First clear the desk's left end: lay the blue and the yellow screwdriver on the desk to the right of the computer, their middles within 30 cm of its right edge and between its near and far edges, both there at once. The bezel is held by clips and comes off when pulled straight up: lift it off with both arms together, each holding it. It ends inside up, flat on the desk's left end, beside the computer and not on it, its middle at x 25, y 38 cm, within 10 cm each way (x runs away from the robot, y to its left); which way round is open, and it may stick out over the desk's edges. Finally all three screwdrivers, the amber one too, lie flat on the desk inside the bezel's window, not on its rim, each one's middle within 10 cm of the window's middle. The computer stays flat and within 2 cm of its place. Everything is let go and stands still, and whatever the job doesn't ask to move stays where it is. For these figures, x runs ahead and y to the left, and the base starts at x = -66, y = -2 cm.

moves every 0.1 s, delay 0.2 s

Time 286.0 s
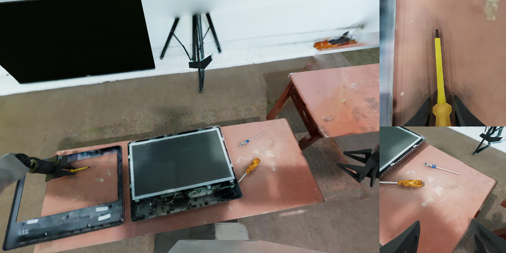C561 R634664311441559555568500573055e675548212 L360724313549586509521498402024e373598244 E500562

L501500503
hold
L500501501500500500519
L500500501500500500519
L500500501500500500517
hold
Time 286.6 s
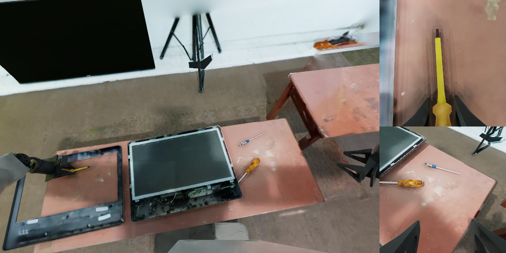C561 R634664311441559555568500573055e675548212 L360724313549586509521499402039e373598244 E500562

hold
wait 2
L500485501
L500469501
L499453502
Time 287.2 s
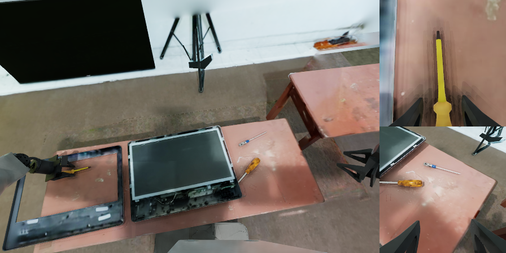C561 R634664311441559555568500573055e675548212 L361723313550586509521498402042e372597243 E500562

L494464502
L496460503
L524465505500498500500
L554467510
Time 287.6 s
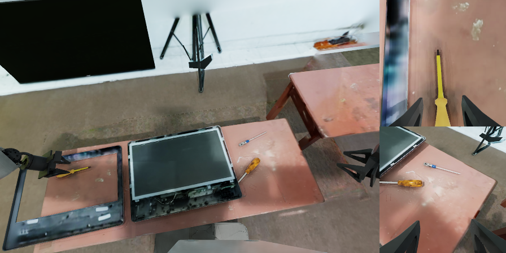C561 R634664311441559555568500573055e675548212 L360708314548587510523498403042e364584236 E500562

L563480514502499498500
L569491514502499498500
L570497511500499498500
L570497511500499498500
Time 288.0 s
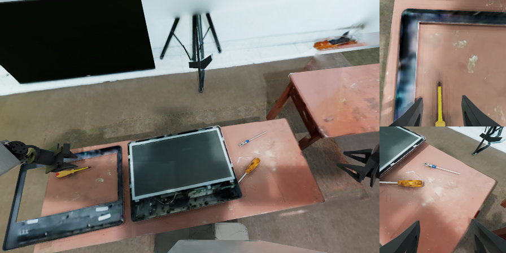C561 R634664311441559555568500573055e675548212 L379699317550586512525499403042e360577233 E500562

L570497513501498498500e505515504
L572497514e507519505
L573501509500498498500
L576510494497499498500
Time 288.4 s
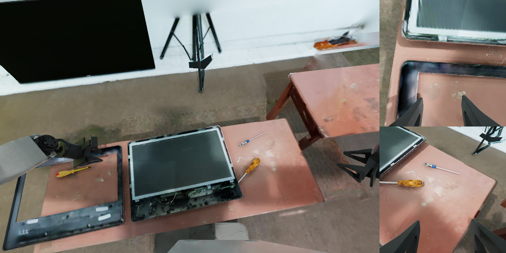C561 R634664311441559555568500573055e675548212 L405695326550585516528501404042e362579235 E500562

L574509496498499498500
L572504504499499498500
L572501507499499498500
L573499509500498498500
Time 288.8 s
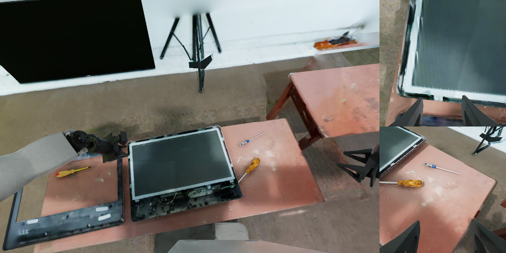C561 R634664311441559555568500573055e675548212 L433695328551584517531500405042e366587239 E500562

L575498510501498497500e524536515
L574497512501499497500e528538516
L574503506500499498500
L574510496497499499500
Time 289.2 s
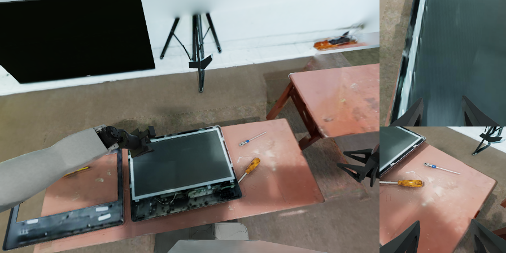C561 R634664311441559555568500573055e675548212 L460692336552583521535502406042e374598247 E500562

L575508500
L575505504498499498500
L574504508499498499500
L573506510499498500500e552537519
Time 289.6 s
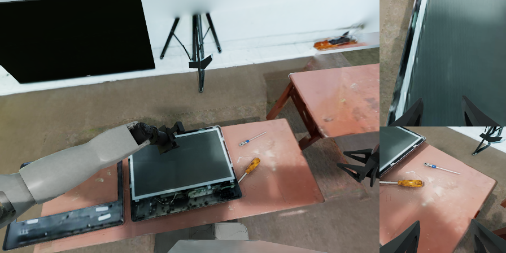C561 R634664311441559555568500573055e675548212 L488693338552583521537500407042e387610255 E500562

L573506511499498501500e556535519
L576506512499497501500e561532521
L581511507498497502500e567530522
L586512507498498502500e573527523
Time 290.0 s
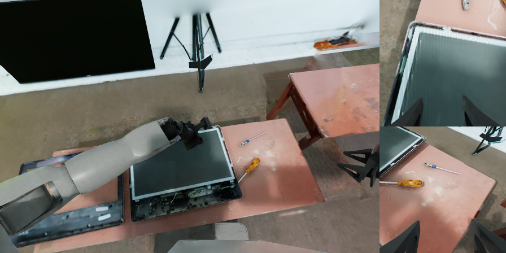C561 R634664311441559555568500573055e675548212 L512694343551583522540500408042e404622263 E500562

L590512510498498502500e579523524
L592511514499497502500e586518526
L590515516499497502500e587514524
L589521514e590510522
